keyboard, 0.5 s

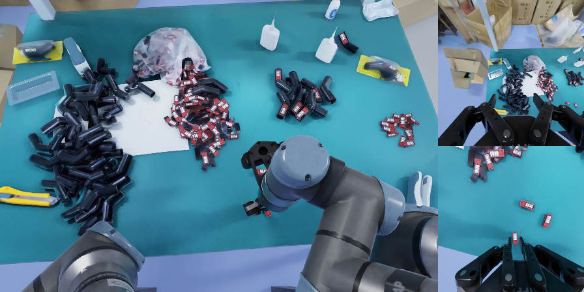R 123 723 156, 0 100 0, 92 0 39, 23. L -371 339 297, 2 88 47, 100 -3 3, 88. Camera 752, 1 92 39, 100 -1 0

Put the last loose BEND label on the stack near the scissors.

R> f6
